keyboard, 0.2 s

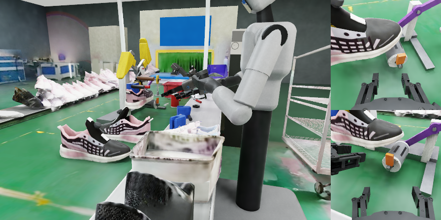R 73 251 1318, -96 26 -8, -8 0 100, 71. L 2 225 1236, -74 42 52, 56 -3 82, 40. Camera 328, 0 25 97, 100 -1 0

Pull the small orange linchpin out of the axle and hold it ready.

R> d1 f1 w1 z2 L> d1 f12 w24 k1 q2 j1 x1
